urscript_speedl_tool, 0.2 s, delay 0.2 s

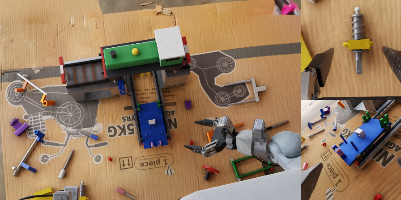R 126 1112 199, -88 41 21, 39 41 82, 101. L -227 1166 -11, -1 96 27, 100 1 2, 70. Camera 1206, 0 96 27, 100 0 0

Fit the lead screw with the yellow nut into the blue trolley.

speedl(in_tool([0.000, 0.000, 0.000, 0.00, 0.00, 0.00]), a=5) # right
rq_move(0) # right
speedl(in_tool([-0.001, 0.002, 0.029, 0.00, 0.00, 0.00]), a=5) # left
rq_move(82) # left
